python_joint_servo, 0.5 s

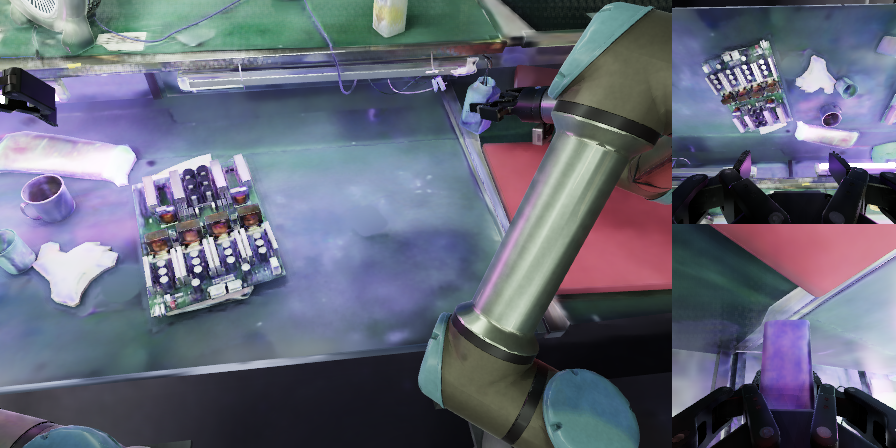R joints 52 -50 103 -169 -31 -58, 740 -427 99, 70 54 -47, -59 80 5, 54. L joints 72 -128 112 -104 -83 -14, 372 356 430, 50 -2 -87, 4 100 -1, 87. Camera -115 14 807, 60 -7 -80, -11 -99 0
right.servo_j([0.906, -0.865, 1.794, -2.944, -0.546, -1.011])
right.gripper.move(0.054)
left.servo_j([1.250, -2.226, 1.961, -1.817, -1.445, -0.245])
left.gripper.move(0.087)

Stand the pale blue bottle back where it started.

right.servo_j([0.938, -0.767, 1.738, -3.033, -0.561, -0.955])
right.gripper.move(0.014)
left.gripper.move(0.088)
